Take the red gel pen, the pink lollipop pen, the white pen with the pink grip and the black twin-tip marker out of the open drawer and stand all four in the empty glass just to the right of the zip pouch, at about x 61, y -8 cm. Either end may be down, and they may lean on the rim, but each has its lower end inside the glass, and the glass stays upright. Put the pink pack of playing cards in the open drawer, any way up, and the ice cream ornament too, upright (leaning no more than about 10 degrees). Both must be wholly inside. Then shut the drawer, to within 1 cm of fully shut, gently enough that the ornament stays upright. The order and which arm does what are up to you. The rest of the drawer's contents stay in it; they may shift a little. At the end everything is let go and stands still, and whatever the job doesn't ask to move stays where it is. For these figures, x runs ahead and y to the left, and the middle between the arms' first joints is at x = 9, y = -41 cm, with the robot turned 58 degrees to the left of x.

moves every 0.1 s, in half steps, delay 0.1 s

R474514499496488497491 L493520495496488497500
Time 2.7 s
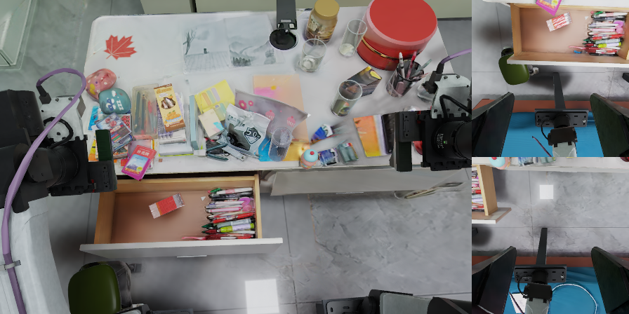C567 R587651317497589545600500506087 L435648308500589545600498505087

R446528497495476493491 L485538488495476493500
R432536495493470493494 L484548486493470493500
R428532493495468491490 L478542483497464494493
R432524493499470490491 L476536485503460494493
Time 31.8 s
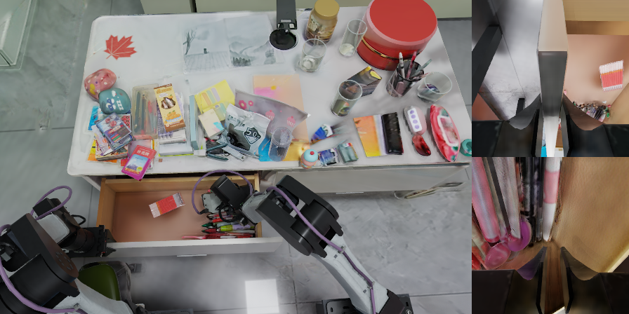C567 R511767338492587549485450585015 L413745290501600502498498600017

R506502497
R506502497
R506502499
R504502499
R504502499
R504502499
R504502499
hold
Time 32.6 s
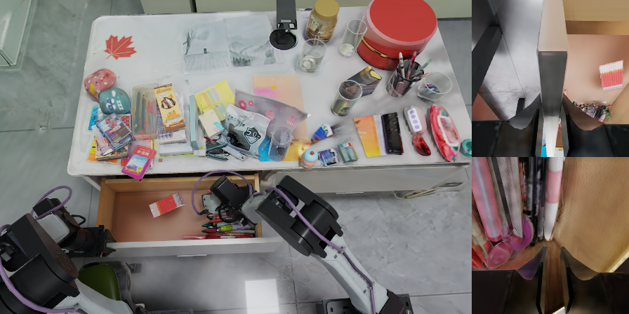C567 R511767338493587549485451586015 L413745290501600502498498600017

hold
R477490491500502502511
R454480482499502504511
R433470475499504508507
R412460482502506514500
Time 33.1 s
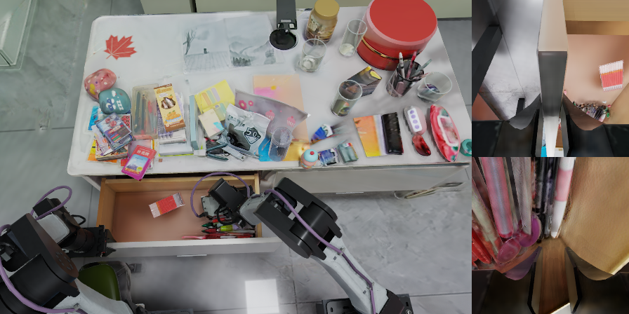C567 R511768334496588547483454587025 L413745290501600502498498600017

R411456502508506519500
R411460514509506521500
R419468520509506521500
R430486525507504521500
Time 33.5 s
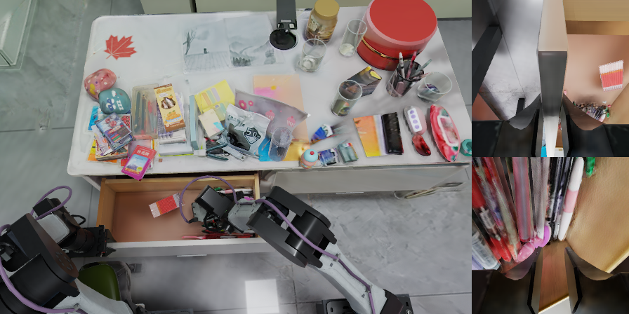C567 R505765330497589546484455588026 L413745290501600502498498600017

R438502526508502519500
R452516526506500517500
R461522519504500515500
R467530518502500512500
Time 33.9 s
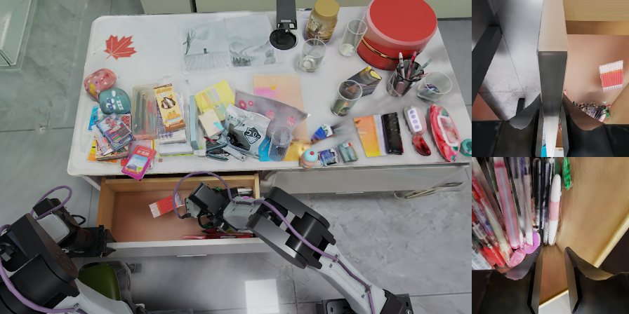C567 R500762332495588548488452587026 L413745290501600502498498600017

R469536518503500510500
R467536520502500512500
R467536520502498512500
R467534522502498512500
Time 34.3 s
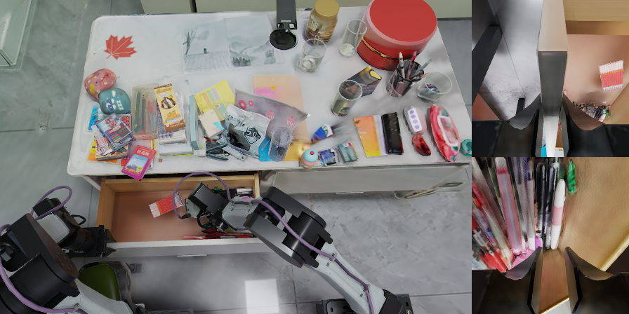C567 R500765333495588547488452587026 L413745290501600502498498600017

R463530521504498513500
R465524520504498513489
R467520518504498513489
R467518518504498513493
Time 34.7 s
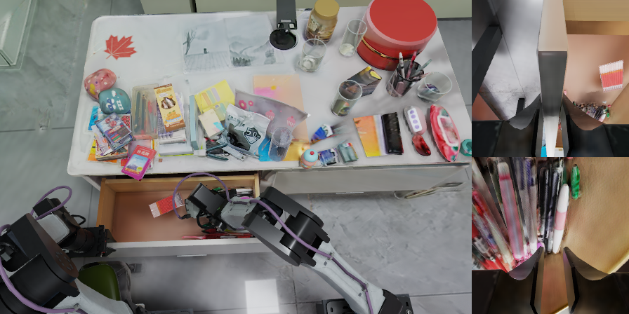C567 R499767333496588547488453587022 L413745290501600502498498600017

R467518518504498513500
R467518518504498513500
R472516516502498512500
R474508513502498512500
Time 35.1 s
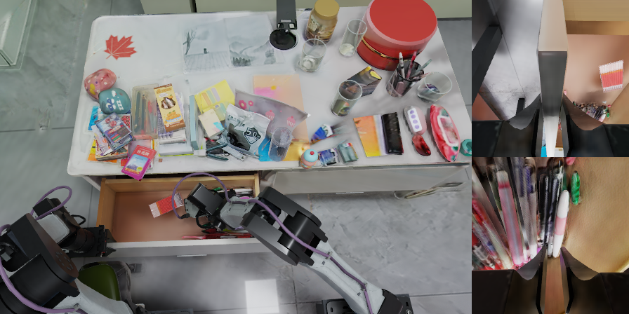C567 R498769333495588547488453587015 L413745290501600502498498600017

R476500511502498512500
R481496510503498510500
R489498507501500506500
R496498503
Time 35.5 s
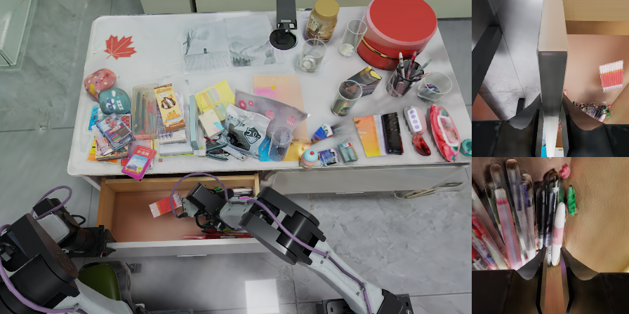C567 R496769335491587548489451587015 L413745290501600502498498600017

hold
hold
R504502499
R504502499
R504502499
hold
hold
R504502499
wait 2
R504502503
R503506504
R503508508
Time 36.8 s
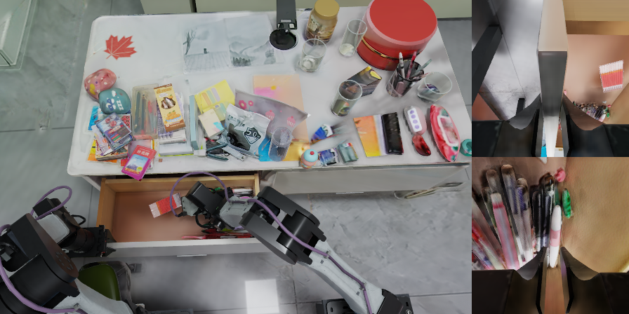C567 R495769335490587548490451586015 L413745290501600502498498600017

R501508510
R501506510
R501506510
R501506508
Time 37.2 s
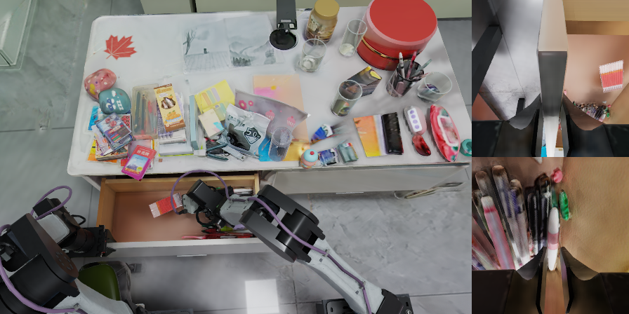C567 R495770337490587549491451586015 L413745290501600502498498600017

R499508508
R499506508
R499506510
R499504506
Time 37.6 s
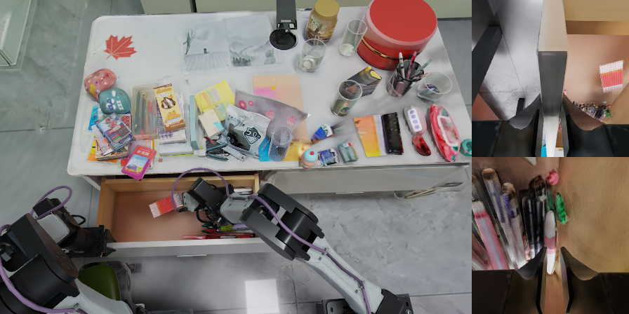C567 R495771339490587549492450586015 L413745290501600502498498600017

R500504502
R500506498
R500508498498494498500
R500510500
